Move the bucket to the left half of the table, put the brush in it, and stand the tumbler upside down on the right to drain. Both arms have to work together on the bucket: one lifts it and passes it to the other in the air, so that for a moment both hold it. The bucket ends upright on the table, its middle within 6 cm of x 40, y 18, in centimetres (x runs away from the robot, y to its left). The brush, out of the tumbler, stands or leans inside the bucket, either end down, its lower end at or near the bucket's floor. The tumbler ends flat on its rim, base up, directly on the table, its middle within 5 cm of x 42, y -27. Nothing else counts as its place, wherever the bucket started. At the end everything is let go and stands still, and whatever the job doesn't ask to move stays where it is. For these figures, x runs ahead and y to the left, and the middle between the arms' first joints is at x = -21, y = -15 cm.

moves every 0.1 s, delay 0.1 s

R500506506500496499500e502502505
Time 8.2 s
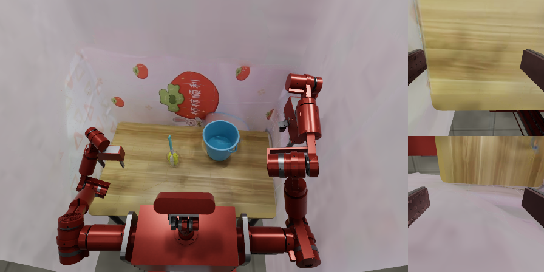C555 R591702389498600499502501600094e575635328 L393778396500600502600500499094e375754358

R499523522500486498500e507506516
R493546541500473497500e513513532 L500501499
R483565555501463498500e517521543
R471578561503457501500e519529549
R456582558506454504500e519534548
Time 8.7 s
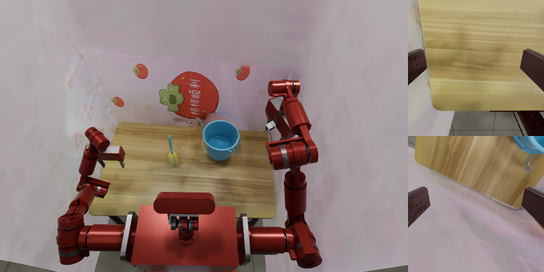C555 R586724409501600501456499590094e579641341 L393778396500600502600500499094e375754358

R444578550508456507500e518537544
R440565540509462509500e516537537
R449548527508471508500e513531528
R469526513505483506500e508519516
R489509503501494502500e504507505
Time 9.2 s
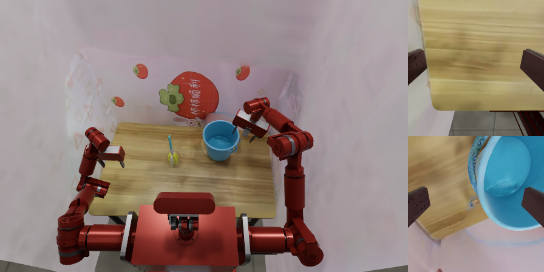C555 R559758431484598512410481539094e587658360 L393778396500600502600500499094e375754358

hold
hold
hold
hold
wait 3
R499506501500500500487
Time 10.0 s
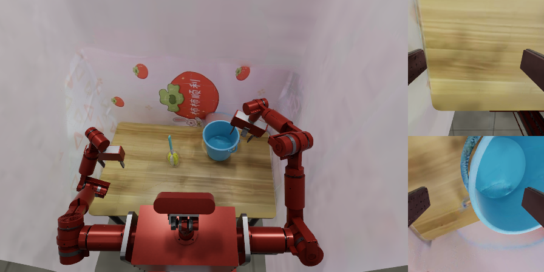C555 R557759432483598512409480536094e588660362 L393778396500600502600500499094e375754358

R498512502500500500487
R498514501500500501495
R499508501
R499508501500500500485
R499512502500500500485
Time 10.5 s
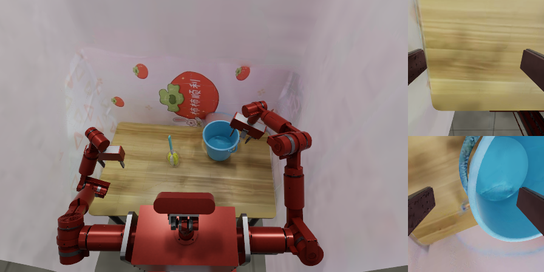C555 R556764432482598512409479537079e588663363 L393778396500600502600500499094e375754358

R499514502500500500494
R499510501
R498509501500500500485e506506504
R498512501500500500486e506508505
R497513501500499500494
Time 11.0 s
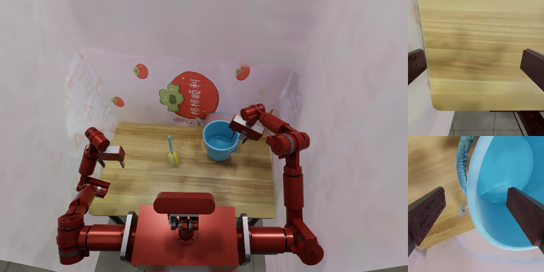C555 R556770434482598513409479537060e588666365 L393778396500600502600500499094e375754358

R499509501
R499508501500500500485
R498509501500500500486
R498510501500500500494
R499509501
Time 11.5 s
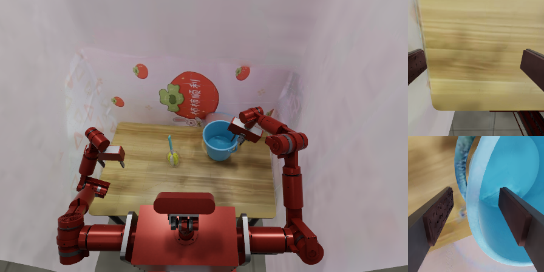C555 R555775434482598512409479536045e589669367 L393778396500600502600500499094e375754358

R499507501
R499503501500500500460e505504502
R500501500500500500460e505502501
R499500500500500500473
R500500500500500500493
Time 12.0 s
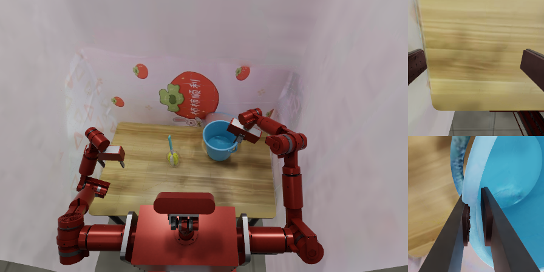C555 R555777435483598513409479536008e589671368 L393778396500600502600500499094e375754358

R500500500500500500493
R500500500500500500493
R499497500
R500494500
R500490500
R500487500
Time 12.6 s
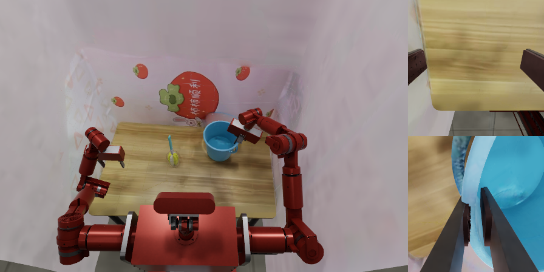C555 R555777433483598511409480536008e589671368 L393778396500600502600500499094e375754358

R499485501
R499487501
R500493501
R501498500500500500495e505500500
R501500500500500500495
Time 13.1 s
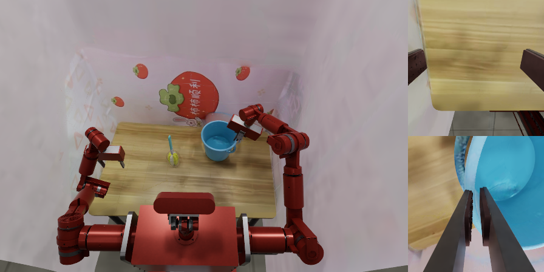C555 R554770435482597513409478536006e589668366 L393778396500600502600500499094e375754358

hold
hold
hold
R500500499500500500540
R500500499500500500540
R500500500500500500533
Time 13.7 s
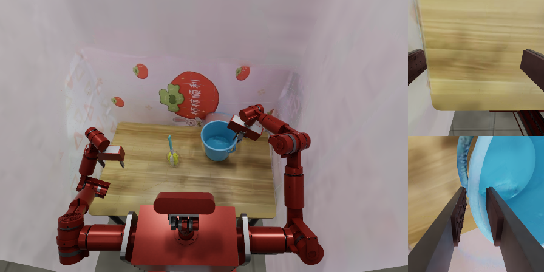C555 R554771434482598513409479536039e590668367 L393778396500600502600500499094e375754358

R500500500500500500513
hold
hold
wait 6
R497504499
R494509497
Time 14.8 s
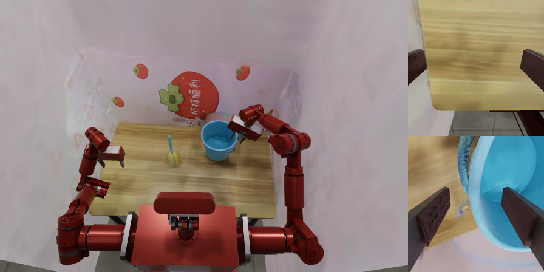C555 R554771434482598513409479536052e590668367 L393778396500600502600500499094e375754358

R496507498
R498507500500500499491
R498509501500500499491
R498510500
R498509501
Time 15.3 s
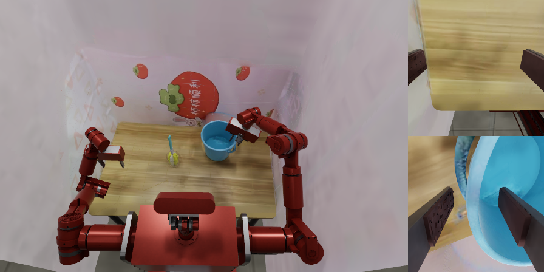C555 R553775434483598513409479536045e589670367 L393778396500600502600500499094e375754358

R498507501e504507504
R499504500500500500460e505505503
R499501500500500501460
R500500500500500500473
R500500500500500500493
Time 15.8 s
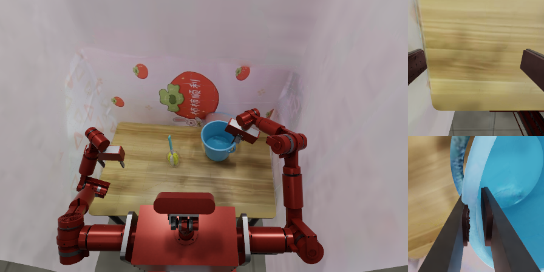C555 R552777434483598513409480536008e590672369 L393778396500600502600500499094e375754358

R500500500500500500493
R500500500500500500494
R500497500
R500494500
R500491500
R500487500
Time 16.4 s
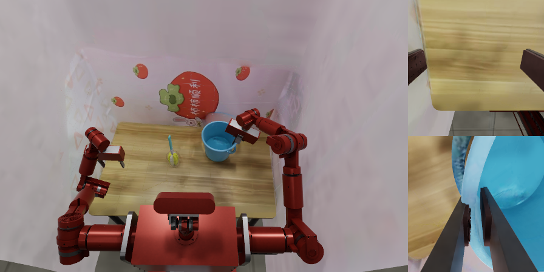C555 R553777433484598511409481536007e590672368 L393778396500600502600500499094e375754358

R499485501
R499486501
R499493501
R500498501
hold
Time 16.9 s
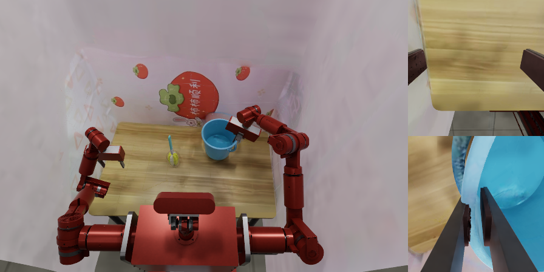C555 R553772433484598511409481536007e589668367 L393778396500600502600500499094e375754358

hold
R499498501
R499498501
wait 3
R486477508505493497494e492492496
R455425520517479491494e476474484
R433387522526472487494e464462473
R446406512522479489494e470470476
R479461502510492494495e487487489
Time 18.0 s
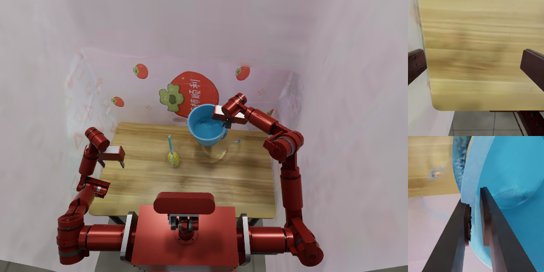C555 R533739440489594532401487504006e580660361 L393778396500600502600500499094e375754358

R497494500
R502502500
hold
hold
hold
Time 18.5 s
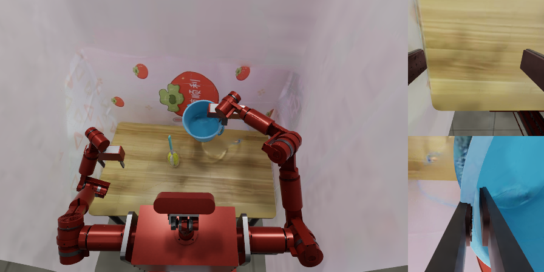C555 R530734440492593536400492499006e577657358 L393778396500600502600500499094e376753358

L506498506502500500500e502498502
L522491522507499498500e509493509
L544479542514499496500e518485517
L564465557520499495500e526476524
L580450564525499493500e532468527
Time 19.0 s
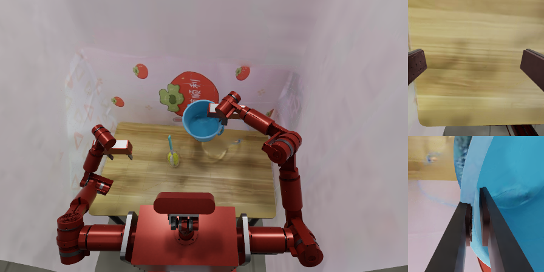C555 R530734440492593537400492499006e577657358 L407772408504599517600496500094e381748363

L593436563528501492500e536462526
L601425554530504491500e538458524
L602419540530506490500e537457518
L597420524527507491500e535457514
L585429510523508492500e530462509
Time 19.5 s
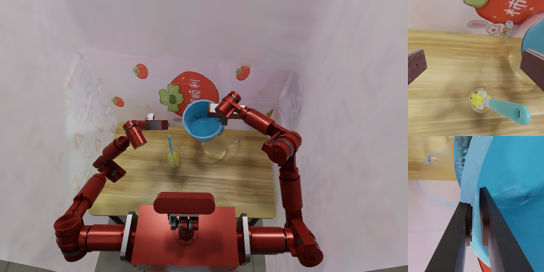C555 R530734440492593537400492499006e577657358 L458735436521575563598481489094e399729375

L565445500518507493500e522472504
L538466498511504496500e513483502
L513487499504502499500e505493501
L502497500
hold
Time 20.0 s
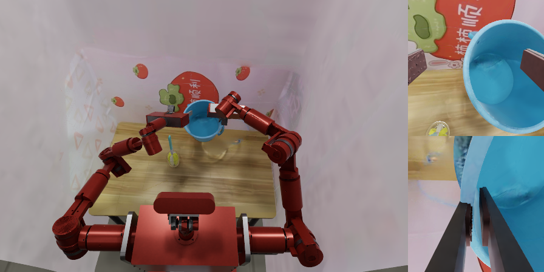C555 R530734440492593537400492499006e577657358 L482714436533557575594476476094e409718377

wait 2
L502505503
L503510506
L502512507e510517496
L502512507e512519495
L504512506499500500484
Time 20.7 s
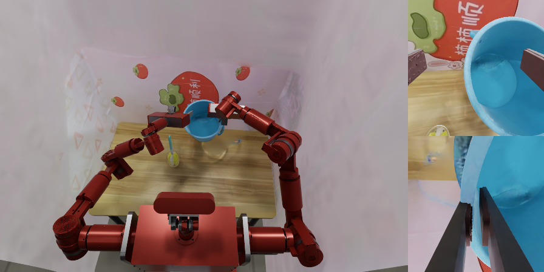C555 R530734440492593537400492499006e577657358 L483718439533556576594477476094e410722376

L503512506499499500484
L503511507500500500494
L503511507
L502506503e506509497
L501505503500500500478e507509497
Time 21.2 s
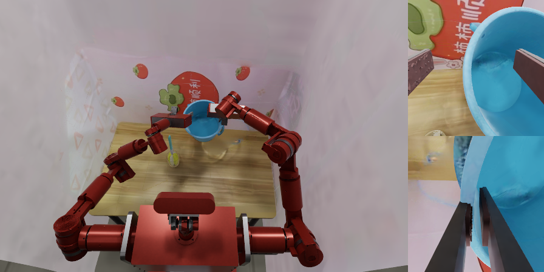C555 R530734440492593537400492499006e577657358 L485724442533557575594477476080e411726375

L502508504500500500478
L501508505500500500492
L502507505
L502507504
L501506503
